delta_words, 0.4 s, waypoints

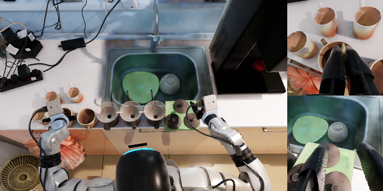R 207 703 308, -23 48 85, 97 1 25, 39. L -382 726 282, -40 60 69, 91 17 38, 2. Camera 862, -3 90 44, 100 3 0

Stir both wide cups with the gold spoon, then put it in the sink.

R left 1 near 1 tipaway 0 open 1 L left 16 down 2 near 12 tipaway 0 close 2
